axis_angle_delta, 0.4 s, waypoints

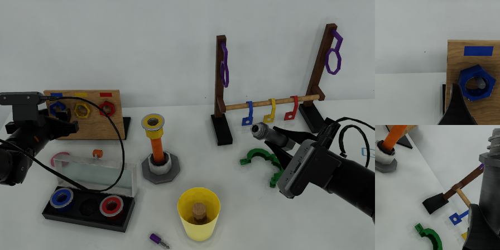R 388 -114 152, 81 56 -15, 49 -52 70, 22. L 536 346 95, 93 -2 -36, -2 -100 -1, 45. Camera 10 33 579, 70 2 -71, -1 -100 -4

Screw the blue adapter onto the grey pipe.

right position: 0.0 0.0 0.0; gripper: 0.0
left position: -7.4 -0.5 1.1; rotation: -0.58 0.64 0.50 27.0; gripper: 5.2
